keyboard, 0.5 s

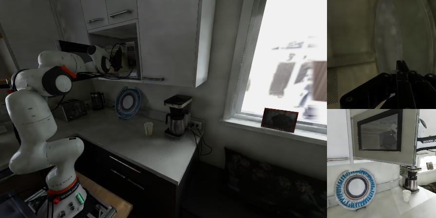R -392 35 1177, 21 34 92, -9 94 -33, 1. Camera 648, -1 36 93, 100 2 0

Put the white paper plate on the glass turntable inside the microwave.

> x1
